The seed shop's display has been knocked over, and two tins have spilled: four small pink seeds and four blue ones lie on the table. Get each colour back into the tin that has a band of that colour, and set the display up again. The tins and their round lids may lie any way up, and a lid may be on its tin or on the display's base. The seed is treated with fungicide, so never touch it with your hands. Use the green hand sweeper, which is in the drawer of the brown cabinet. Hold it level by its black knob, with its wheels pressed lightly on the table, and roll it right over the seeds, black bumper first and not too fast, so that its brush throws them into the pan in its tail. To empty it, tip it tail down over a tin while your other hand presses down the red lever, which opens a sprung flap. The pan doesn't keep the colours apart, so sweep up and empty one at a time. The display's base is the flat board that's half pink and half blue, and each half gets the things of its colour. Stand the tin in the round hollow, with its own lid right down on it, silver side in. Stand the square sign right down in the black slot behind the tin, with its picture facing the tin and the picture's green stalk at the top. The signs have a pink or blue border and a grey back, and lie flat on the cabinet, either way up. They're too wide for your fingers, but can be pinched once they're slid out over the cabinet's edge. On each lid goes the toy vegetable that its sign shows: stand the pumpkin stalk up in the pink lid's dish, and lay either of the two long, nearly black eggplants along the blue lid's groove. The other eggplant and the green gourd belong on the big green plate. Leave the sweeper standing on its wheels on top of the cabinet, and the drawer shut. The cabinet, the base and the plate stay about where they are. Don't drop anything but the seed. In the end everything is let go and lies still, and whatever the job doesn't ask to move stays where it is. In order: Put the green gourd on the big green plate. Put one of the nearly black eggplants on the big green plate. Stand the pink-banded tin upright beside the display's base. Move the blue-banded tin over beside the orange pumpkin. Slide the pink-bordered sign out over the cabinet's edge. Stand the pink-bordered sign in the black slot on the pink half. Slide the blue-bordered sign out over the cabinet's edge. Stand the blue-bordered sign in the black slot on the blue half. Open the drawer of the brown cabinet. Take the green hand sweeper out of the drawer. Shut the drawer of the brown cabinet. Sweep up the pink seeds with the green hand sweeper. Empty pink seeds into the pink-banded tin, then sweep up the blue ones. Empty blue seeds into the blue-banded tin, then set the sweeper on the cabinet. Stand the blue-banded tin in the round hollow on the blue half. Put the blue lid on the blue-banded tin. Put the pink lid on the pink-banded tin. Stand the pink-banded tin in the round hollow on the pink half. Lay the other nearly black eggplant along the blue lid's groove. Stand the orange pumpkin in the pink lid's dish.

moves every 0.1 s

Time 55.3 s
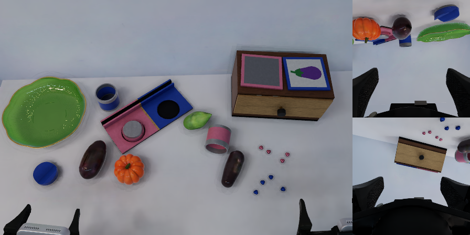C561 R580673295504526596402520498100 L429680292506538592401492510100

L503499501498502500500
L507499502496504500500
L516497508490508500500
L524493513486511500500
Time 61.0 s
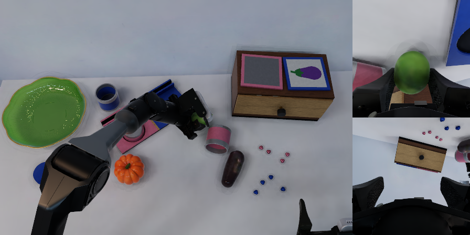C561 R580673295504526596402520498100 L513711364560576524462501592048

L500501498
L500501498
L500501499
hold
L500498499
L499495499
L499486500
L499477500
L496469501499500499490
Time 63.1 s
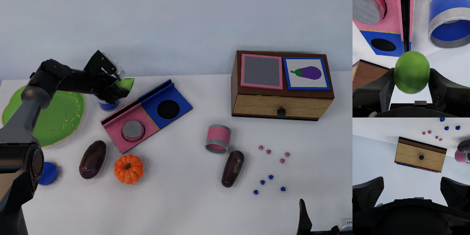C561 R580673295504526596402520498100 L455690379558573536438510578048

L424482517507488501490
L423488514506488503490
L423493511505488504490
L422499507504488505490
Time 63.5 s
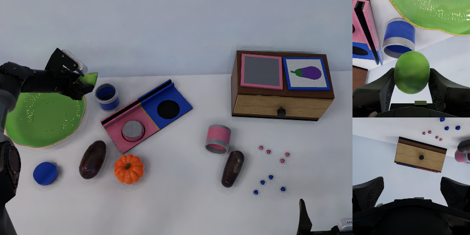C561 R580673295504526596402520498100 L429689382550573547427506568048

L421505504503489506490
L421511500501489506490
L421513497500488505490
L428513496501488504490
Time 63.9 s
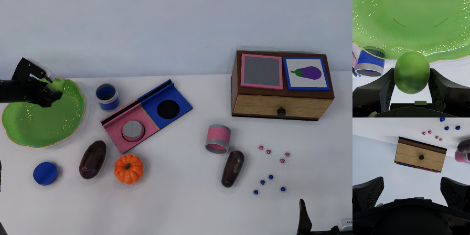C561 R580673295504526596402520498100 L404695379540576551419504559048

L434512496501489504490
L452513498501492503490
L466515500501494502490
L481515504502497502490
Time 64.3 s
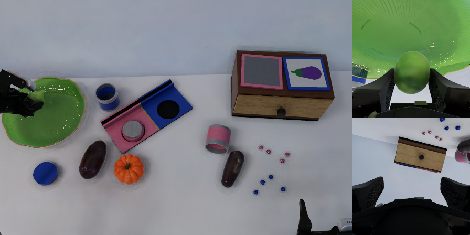C561 R580673295504526596402520498100 L390703376535578552414504551048

L489516506503499501490
L493512506504499501490
L494509506503499501490
L494504505503498501490
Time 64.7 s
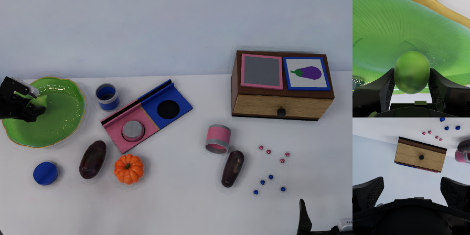C561 R580673295504526596402520498100 L390709376535578552415504552048

L494500506503498501490
L494499505503498501490
L495498504
L495498503501499501534
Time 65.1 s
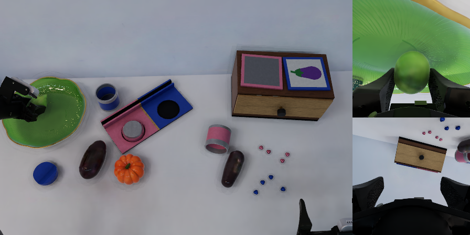C561 R580673295504526596402520498100 L390710377535577553414503551053

L495498503501499501534
L495498503501499501522
L495496504
L495495504
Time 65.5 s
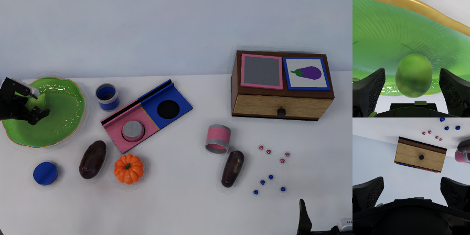C561 R580673295504526596402520498100 L389710377534577553414503551080

L496495503
L497496502
L498497501
L499498501
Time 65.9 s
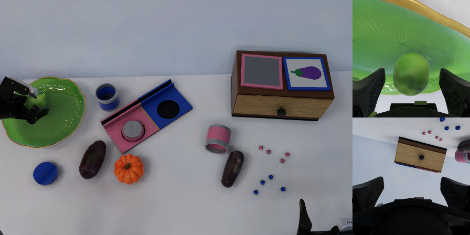C561 R580673295504526596402520498100 L388710377533577554414502551080

L499498501
hold
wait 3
L499493498
L498487496
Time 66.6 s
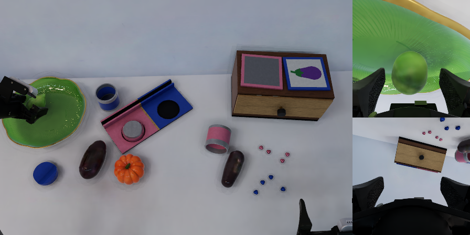C561 R580673295504526596402520498100 L388709377533577554414501551080

L497473493
L497461491
L502458492
L507459494498500499500
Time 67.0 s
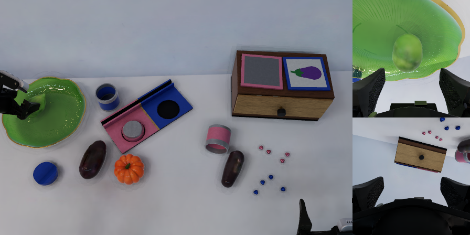C561 R580673295504526596402520498100 L386699375532577555414500550080

L522468491492499499500
L537475488487498499500
L558484483482498498500
L572490479479499497500
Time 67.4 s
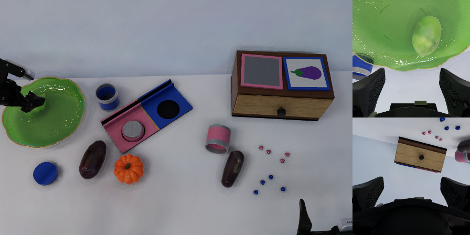C561 R580673295504526596402520498100 L397690373531584545412506548080

L579496474478499497500
L579500471478499498500
L578502469479498500500
L577502469481498501500
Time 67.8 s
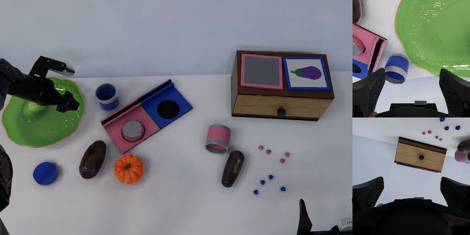C561 R580673295504526596402520498100 L423689365532591526412518544080

L576503468483497502500
L575502468484497503500
L574502468487497503495
L573502467488497504495
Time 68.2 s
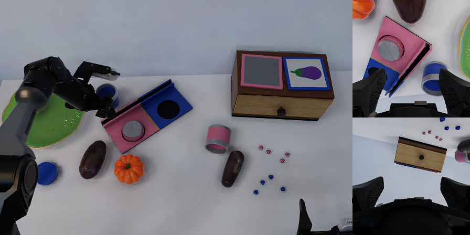C561 R580673295504526596402520498100 L448690357528595512411521540077

L572502467491496504500
L572502466492496505500
L571501466494496505500
L571501466496495505500
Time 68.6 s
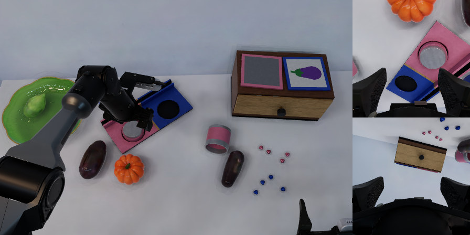C561 R580673295504526596402520498100 L473691347523597505408519535076

L570500466498495504500
L570500466499495503500
L569502466500495503500
L569505466501495503500
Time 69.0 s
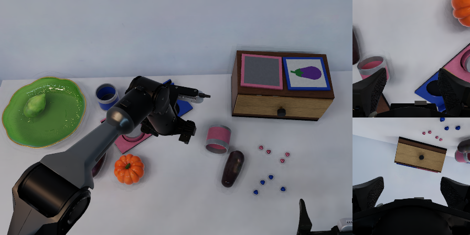C561 R580673295504526596402520498100 L497690338519598507407516532076

L569507466503496502500
L568509466505496501500
L565512470509499500500
L564515475513501499500
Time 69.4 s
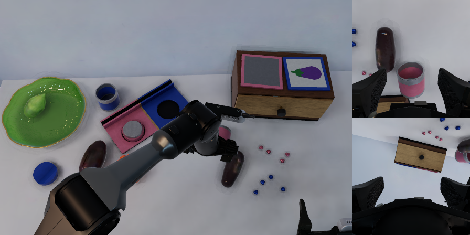C561 R580673295504526596402520498100 L520693327517597514406512531076

L552518485515505501500
L541520492516507502500
L526517497513507503500
L516513500510506502500
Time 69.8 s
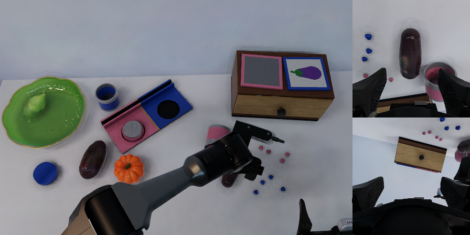C561 R580673295504526596402520498100 L533699324516595527409504541076

L509506501505503501500
L505503501503501500500
L503502500
L503502500
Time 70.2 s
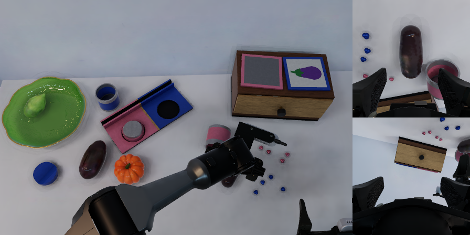C561 R580673295504526596402520498100 L533700325516594530409502542076

L503502499
L503502499
L502501499
L502500499
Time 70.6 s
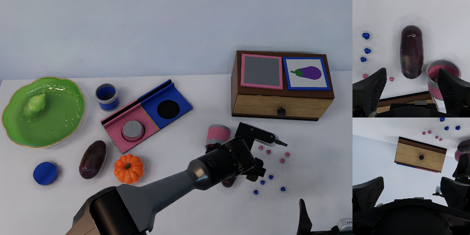C561 R580673295504526596402520498100 L534700325516594530409502542076

hold
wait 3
L500507500
L500514500
L500524500
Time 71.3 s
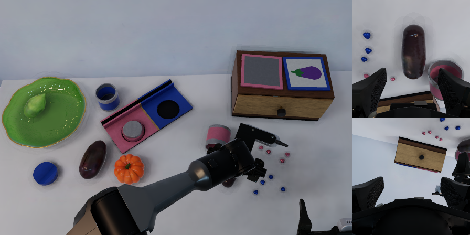C561 R580673295504526596402520498100 L535702325517594531409502542076

L498533500
L498530499
L497524499
L498513499
